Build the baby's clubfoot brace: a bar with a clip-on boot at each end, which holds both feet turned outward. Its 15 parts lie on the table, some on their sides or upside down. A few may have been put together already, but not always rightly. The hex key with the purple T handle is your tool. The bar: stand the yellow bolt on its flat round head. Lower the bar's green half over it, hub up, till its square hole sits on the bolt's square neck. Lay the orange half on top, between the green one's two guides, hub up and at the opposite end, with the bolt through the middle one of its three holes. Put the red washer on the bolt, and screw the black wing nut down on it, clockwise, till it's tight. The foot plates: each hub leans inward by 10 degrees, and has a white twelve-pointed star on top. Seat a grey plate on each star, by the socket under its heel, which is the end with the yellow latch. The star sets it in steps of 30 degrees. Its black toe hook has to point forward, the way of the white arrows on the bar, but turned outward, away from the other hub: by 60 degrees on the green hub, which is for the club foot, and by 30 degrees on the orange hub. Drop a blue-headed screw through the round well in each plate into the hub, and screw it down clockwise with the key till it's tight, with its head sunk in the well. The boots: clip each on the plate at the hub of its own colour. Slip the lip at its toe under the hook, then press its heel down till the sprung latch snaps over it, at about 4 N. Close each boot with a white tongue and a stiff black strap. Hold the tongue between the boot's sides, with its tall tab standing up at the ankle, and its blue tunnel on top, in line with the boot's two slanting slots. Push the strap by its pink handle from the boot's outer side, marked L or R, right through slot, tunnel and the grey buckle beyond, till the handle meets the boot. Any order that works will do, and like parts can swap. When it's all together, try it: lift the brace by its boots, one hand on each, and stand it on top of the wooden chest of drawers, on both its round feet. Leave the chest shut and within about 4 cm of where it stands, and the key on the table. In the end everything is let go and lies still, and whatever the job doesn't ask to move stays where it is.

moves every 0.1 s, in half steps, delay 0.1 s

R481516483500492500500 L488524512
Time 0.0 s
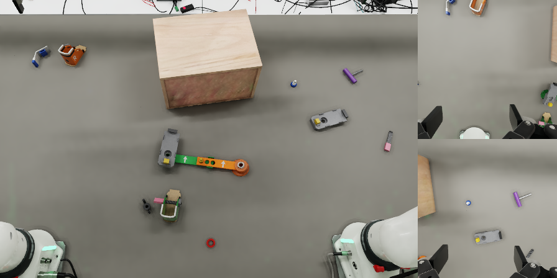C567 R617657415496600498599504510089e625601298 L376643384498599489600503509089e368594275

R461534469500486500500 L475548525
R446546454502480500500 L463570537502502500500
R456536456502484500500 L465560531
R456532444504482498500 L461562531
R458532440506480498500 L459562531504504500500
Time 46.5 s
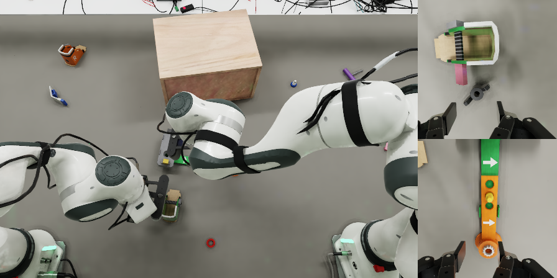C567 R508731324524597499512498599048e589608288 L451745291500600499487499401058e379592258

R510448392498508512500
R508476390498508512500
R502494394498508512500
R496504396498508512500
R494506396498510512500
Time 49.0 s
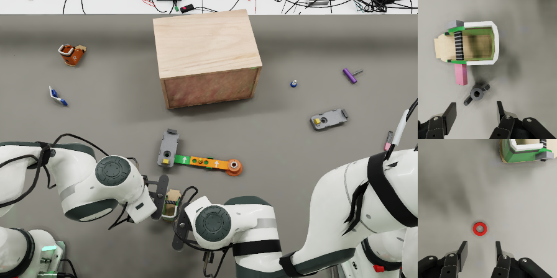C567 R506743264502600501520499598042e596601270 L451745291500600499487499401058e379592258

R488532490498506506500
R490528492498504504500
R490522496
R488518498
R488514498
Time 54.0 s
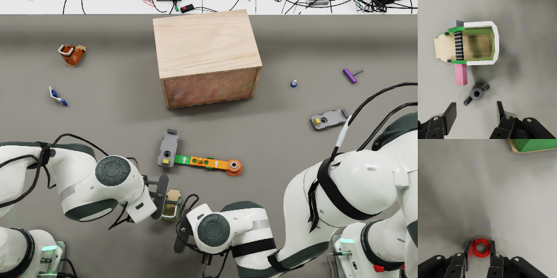C567 R505759263500600500523500597027e585607274 L451745291500600499487499401058e379592258

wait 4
R502476500
R502454500
R500422506500504500490
R504396510500506498490
R505368522500510498490
R507350532500514498490
R508348548498518498490
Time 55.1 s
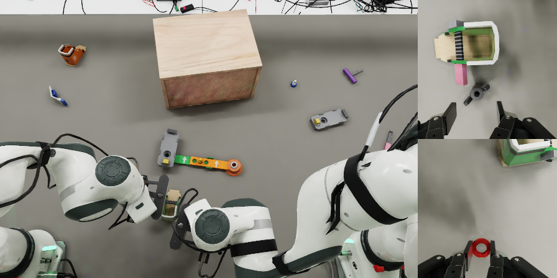C567 R503743265499600501529499596027e594602271 L451745291500600499487499401058e379592258

R508354556498520498490
R506386566498520498490
R501416572496518498490
R500446564494516496490
R496470570494514496490
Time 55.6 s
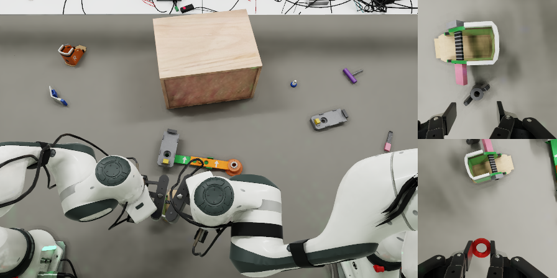C567 R502722278499600503542498591027e607597267 L451745291500600499487499401058e379592258

R493484576494514496490
R489490584494514498490
R492496562494508496490
R488500564492508496490
R484504567492508496490
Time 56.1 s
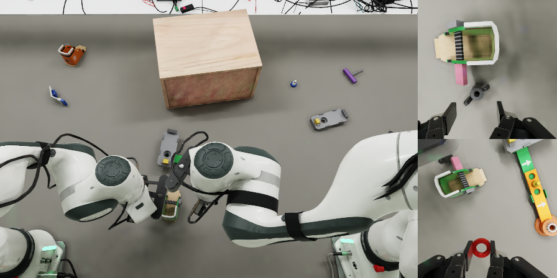C567 R502719293499600503551498586027e607597270 L451745291500600499487499401058e379592258

R481506581494510496490
R484506567494508496490
R481510573494508496490
R481510577494508496490
R481512589496510496490
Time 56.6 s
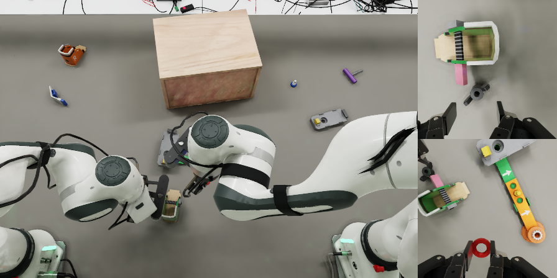C567 R500719306498600502558500582027e603598275 L451745291500600499487499401058e379592258

R484510569496506496490
R486526570496508496490
R484540569496510494490
R486544568498510494490
R484564563498512496490
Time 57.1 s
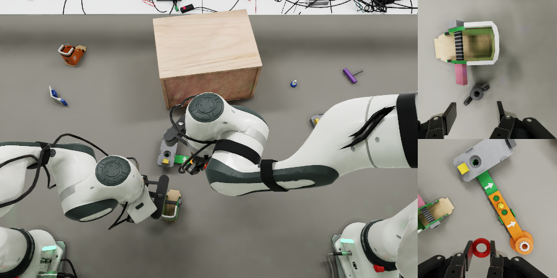C567 R498723319499600501564500577027e598601280 L451745291500600499487499401058e379592258

R482578555498514498490
R482586547498514498490
R485566535498512498490
R485560529498510500490
R485550525500508500490
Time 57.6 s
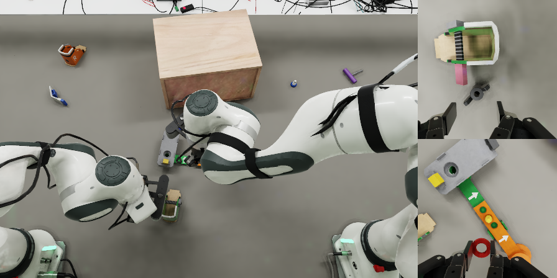C567 R497735326500600500570500572027e592606287 L451745291500600499487499401058e379592258

R487546524500508500490
R489542522500508500490
R489538520500506500490
R489532518
R489528518500504500490
